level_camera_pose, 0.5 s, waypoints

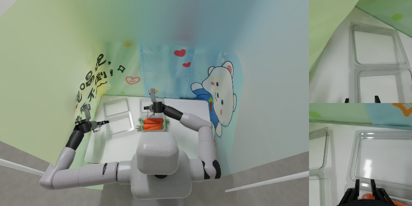R -59 1156 622, -31 86 40, 95 29 13, 23. L -390 1159 490, 21 88 43, 91 -33 25, 57. Camera 1259, 0 86 50, 100 0 0
R485789406469586540595529513023 L402790372521588543591467525057

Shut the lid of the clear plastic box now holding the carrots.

R504792414470586542595531506023 L403787371521588543591466524069
